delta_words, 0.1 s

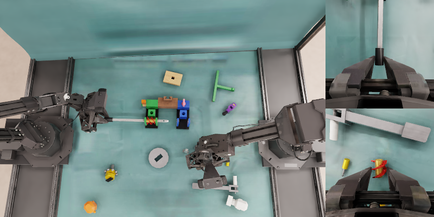R 163 1017 70, 20 95 -23, -97 17 -16, 30. L -238 986 247, 53 84 -15, -2 -17 -99, 17. Camera 1039, -1 96 28, 100 1 0

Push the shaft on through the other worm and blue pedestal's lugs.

R up 8 close 21 L tipaway 0 close 5
